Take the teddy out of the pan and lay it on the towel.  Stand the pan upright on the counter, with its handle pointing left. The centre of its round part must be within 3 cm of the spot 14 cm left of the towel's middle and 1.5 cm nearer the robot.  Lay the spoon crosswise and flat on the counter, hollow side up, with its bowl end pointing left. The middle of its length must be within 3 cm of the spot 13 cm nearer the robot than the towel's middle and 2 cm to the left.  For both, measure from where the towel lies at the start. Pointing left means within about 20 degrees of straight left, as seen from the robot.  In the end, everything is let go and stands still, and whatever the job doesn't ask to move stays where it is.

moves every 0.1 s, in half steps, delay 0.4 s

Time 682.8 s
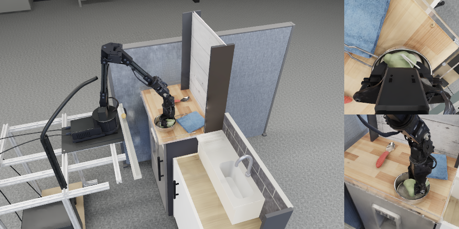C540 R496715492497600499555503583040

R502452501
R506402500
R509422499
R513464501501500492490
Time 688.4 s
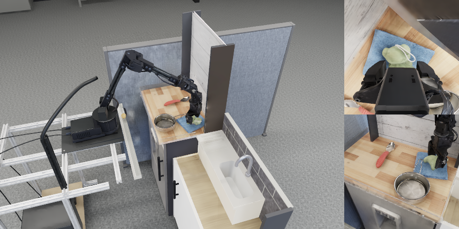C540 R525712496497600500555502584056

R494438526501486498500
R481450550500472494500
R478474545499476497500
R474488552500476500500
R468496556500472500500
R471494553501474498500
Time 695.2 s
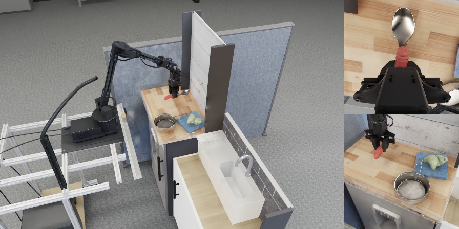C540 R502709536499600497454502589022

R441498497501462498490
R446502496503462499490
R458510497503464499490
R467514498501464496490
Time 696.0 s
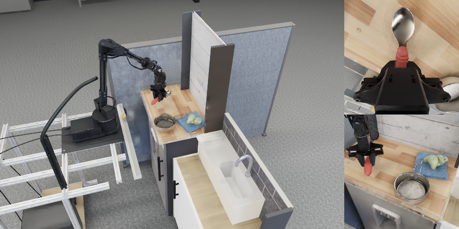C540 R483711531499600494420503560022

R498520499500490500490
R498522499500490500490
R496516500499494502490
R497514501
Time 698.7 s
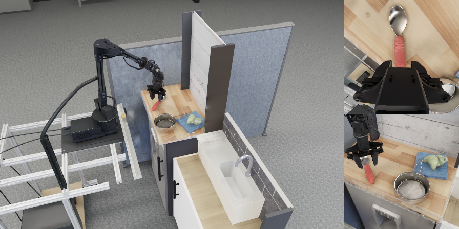C540 R482706526501600498413502549036

R512496453499528497500
R508496469499516497500
R506500474498518499500
R505504476498522499500
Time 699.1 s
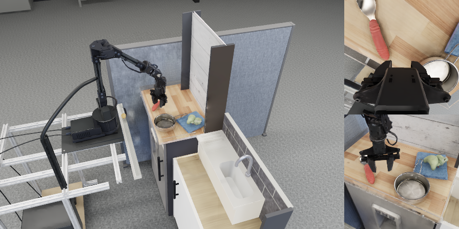C540 R485706515499600497424501565036

R506504474498522499500
R504504478500518500500
R504508484500522500500
R502512488498528499500
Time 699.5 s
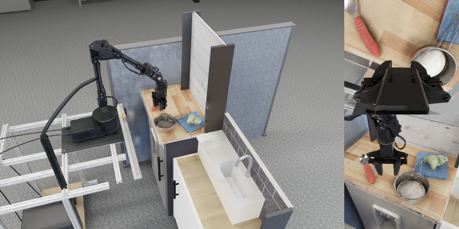C540 R486706510498600497434501575036

R501514492498526499500
R500512494500518500500
R500506494500508500500
R500502494
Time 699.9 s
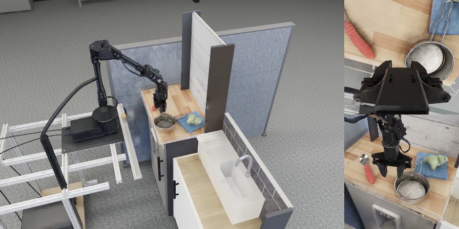C540 R487707507499600497445502584036

R500500494
R502500494
R503500493
R502500494
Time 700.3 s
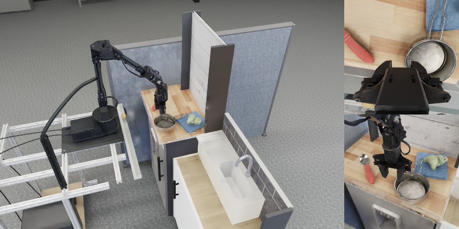C540 R487708507500600497452502588036

hold
hold
hold
R500512496
R498522493
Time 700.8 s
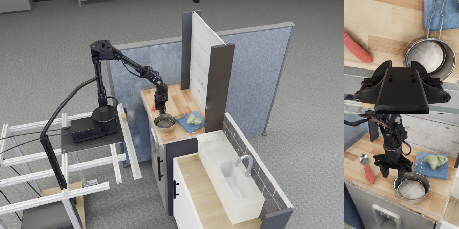C540 R487708506500600497453502588036

R497524492
R498518495
R498512495
R499512497
R498514499
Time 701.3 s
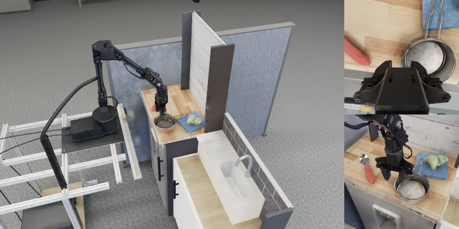C540 R487711505500600497455503589036

R496518499
R497514501
R497508501
hold
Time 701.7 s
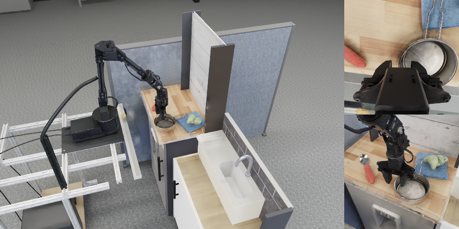C540 R487713504500600497455503589036

hold
hold
R499502502500498500464
R500500500500500500464
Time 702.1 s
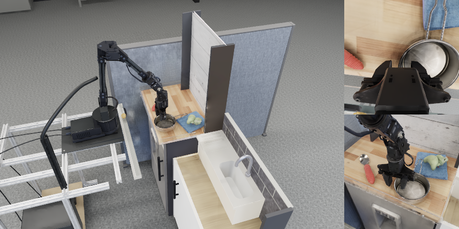C540 R487715504500600496454504589036

R500500500499500502479
R499500502499498502495
R499502502500500500495
R500500500500500500495
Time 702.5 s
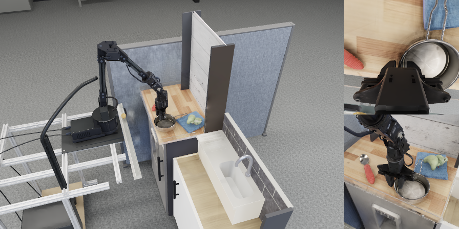C540 R487715504500600496454503589014

R502458501
R506416502
R508434501
R514468503501502492495
R505492498
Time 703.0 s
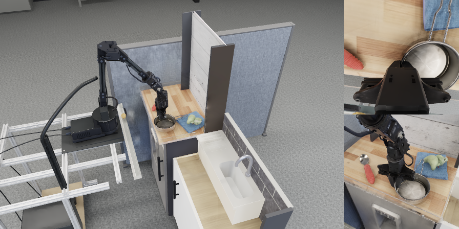C540 R487715504499600496454503588006

R504492500
R504492500
R505492498
R504494500
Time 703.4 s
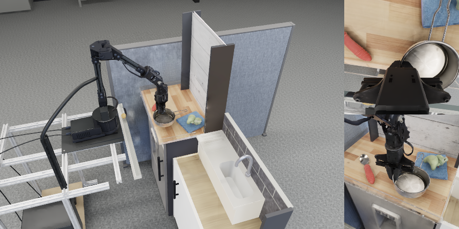C540 R487707505497600497455501589006

R504496500
R502496501
hold
hold
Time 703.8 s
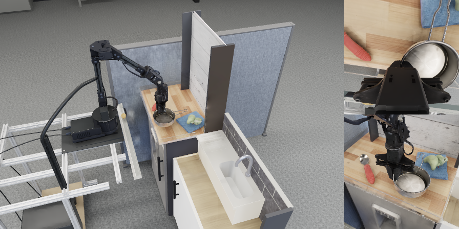C540 R487707505498600497454502589006

hold
hold
R500502511500482500495
R503502525500466500495
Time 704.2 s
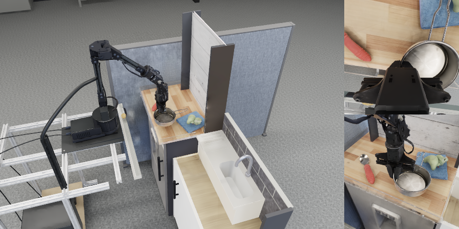C540 R487707505499600497454502589006

R507500533500460500495
R504502536499460502495
R504502536500458500495
R506504534499458502495
R505506536499460502495
R507506537499460502495
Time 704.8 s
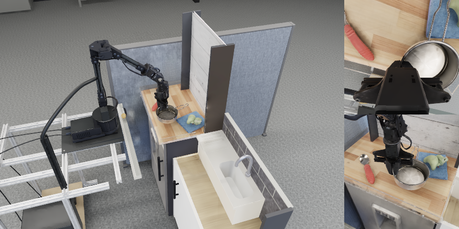C540 R488705508501600497439503579006

R507506537499458502495
R512504537499458502495
R512506537499460502495
R515506540499458502495
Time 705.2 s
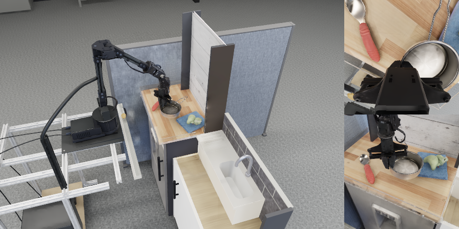C540 R489705514502600498420503560006

R515506540499458502495
R515508540499460502495
R512510535499460502495
R514514531500458500495
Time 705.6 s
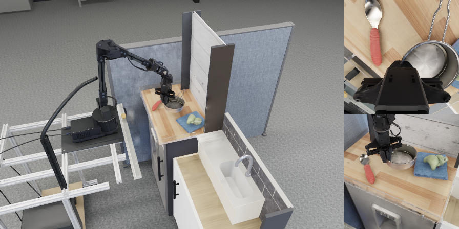C540 R492705520503600498407504535006

R512520524499460502495
R510528519499460502495
R503532508499468502495
R502530501497476501495
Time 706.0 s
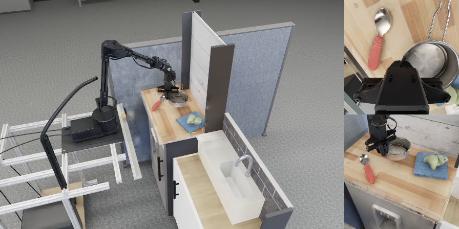C540 R495705526504600499400504508006

R500524500500482500495
R498522499500484500495
R498516499500490500495
R497518501
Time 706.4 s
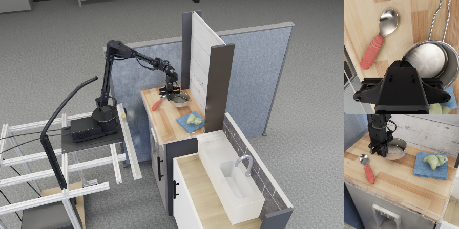C540 R497709527502600498401502484006

R497520501
R497522501
R498520499
R496514500
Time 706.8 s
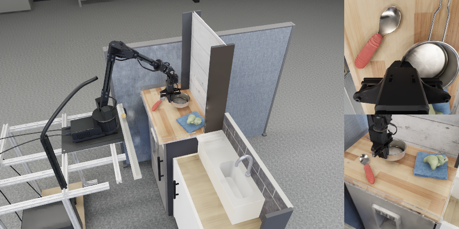C540 R497711527504600499403503476006

R497508501
R497508501
R497506503
R497506503
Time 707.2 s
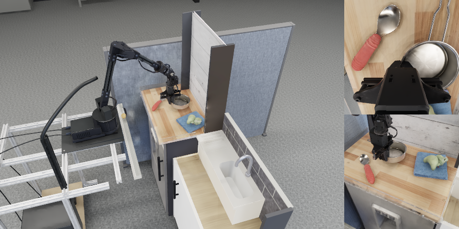C540 R497713527504600499403503475006

R498506499
R499504502
hold
R498500499499498502525
R499498502500498500525
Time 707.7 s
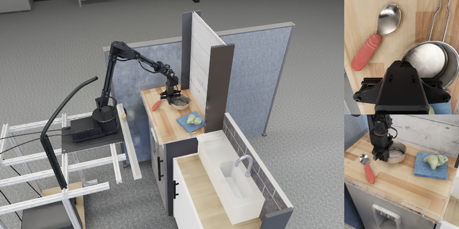C540 R497714527504600498403503475006

R500498500500500500519
hold
hold
hold
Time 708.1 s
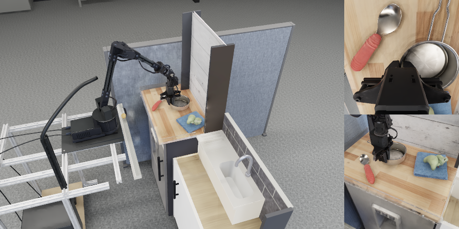C540 R497714527504600498404503474019

R504470501500500500508
R506440502500500500508
R484438502500516500505
R466440506502530494500
R450464507501532496500
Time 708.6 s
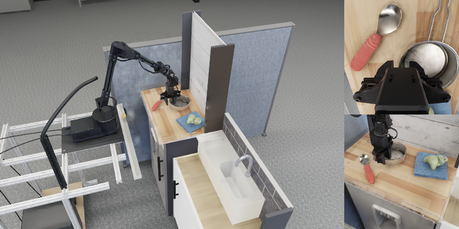C540 R497714527503600498404502474032

R444486506500528500500
R461496507500518500500
R468498505501518498500
R471500504501524498500
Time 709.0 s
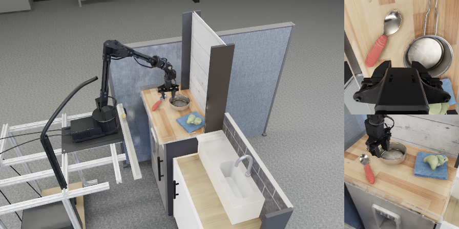C540 R493705528503600499401503488038

R473502503501520498500
R483504504501520498500
R489510502501522498500
R490512503501520498500
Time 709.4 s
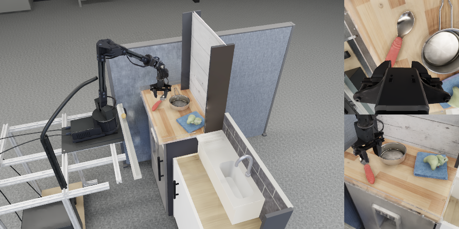C540 R485704528501600496400501505038

R493508502500514500500
R495510502500516500500
R497512501500526500500
R497512501500522500500
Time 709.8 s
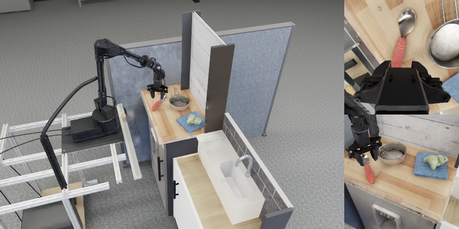C540 R482706528502600496402502521038

R497506501502510501500
R497504501
hold
hold
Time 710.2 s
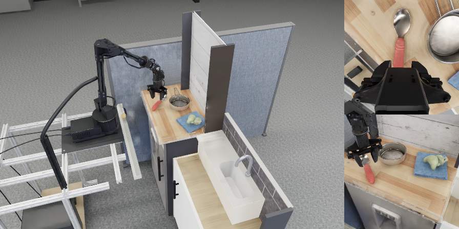C540 R482707529503600496406504534038

hold
R497520503
R498532506
R495536502
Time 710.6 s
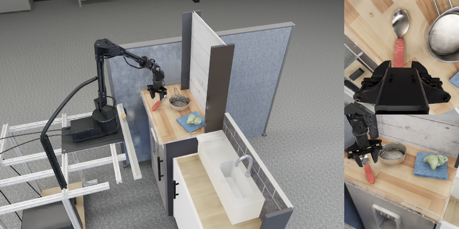C540 R482707529502600497407504537038

R495530502
R495522502
R496518500
R496518500
R497516501
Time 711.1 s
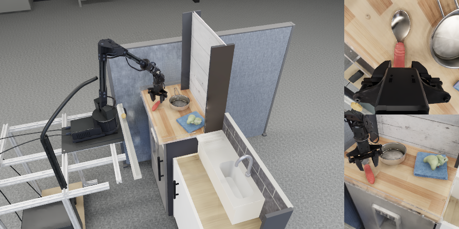C540 R482712530503600497407503537038

R497516501
R496516500
R496512500
R497504501
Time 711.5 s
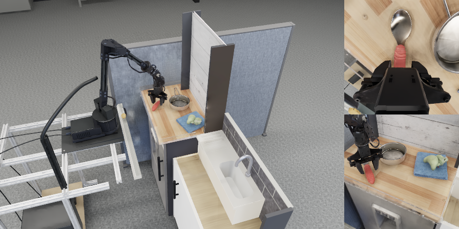C540 R482716530502600497407503538038

hold
hold
hold
R497502501500500500462
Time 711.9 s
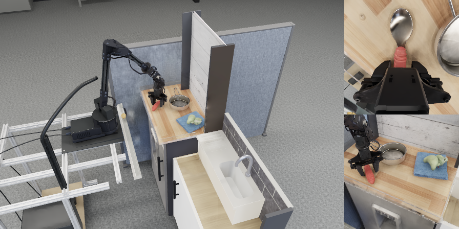C540 R482718530502600497408503538038

R497502501500500500462
R500500500500498500477
R500500500500500500480
R500500500500500500480
R500500500500500500480
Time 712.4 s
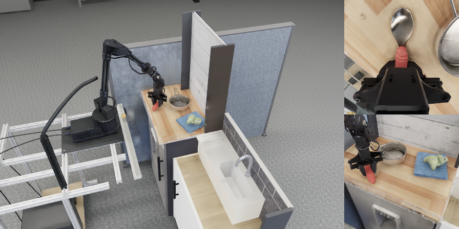C540 R482718530502600497408503538023

R502456501
R506410502
R509428504
R513466505503500493490
R505492498
R503494497
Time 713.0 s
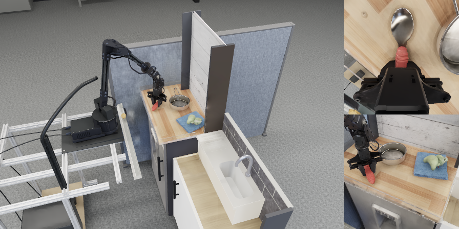C540 R481715530499600496407501538022

R503494497
R503496497
R504496500
hold
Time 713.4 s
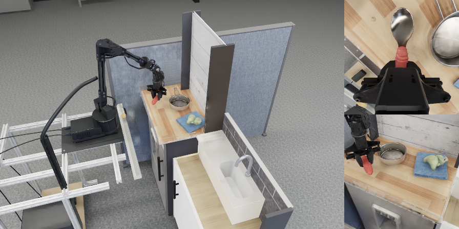C540 R482709531501600498407502538022

hold
hold
hold
R505500470500490500490
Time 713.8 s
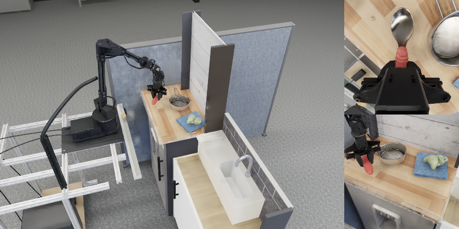C540 R482708531501600497407502538022

R511500442500480500490
R516498425503480499490
R511498442503490499490
R511498442500488500490
R512500434500480500490
R514500420501480498490
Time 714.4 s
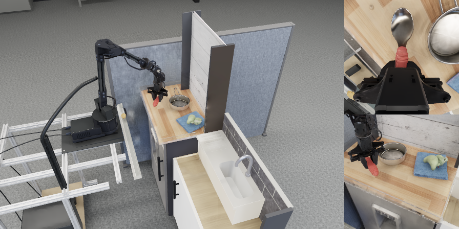C540 R483708525501600497404502527022

R510500442501488498490
R509500443500488500490
R510502433500478500490
R514502424501480498490
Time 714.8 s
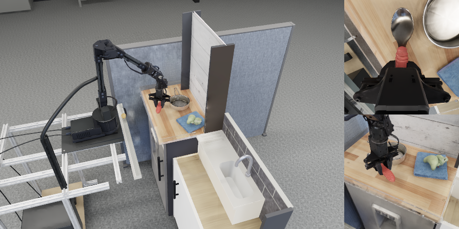C540 R485708513501600497401501513022

R509500450500492500490
R506512462500488500490
R507524464500474500490
R506526462500478500490
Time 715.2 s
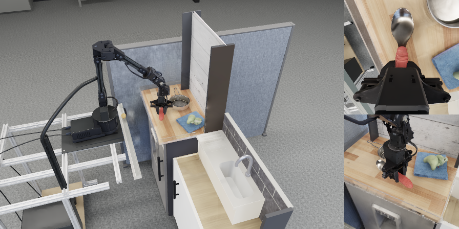C540 R487708500501600498400501497022

R501520475499490502490
R500520489500492500490
R500524496500488500490
R499526497501490503490
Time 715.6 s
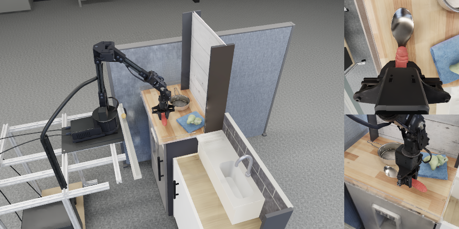C540 R490709493504600498402503483022

R497524497501492503490
R497516497
R497516497
R497518497
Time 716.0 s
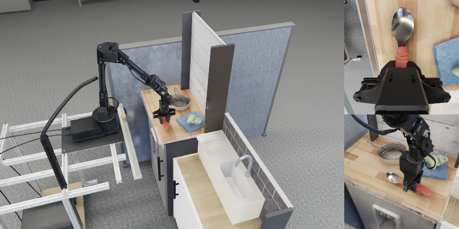C540 R490713491504600498403503475022

R497520497
R497518497
R497512497
R496506499
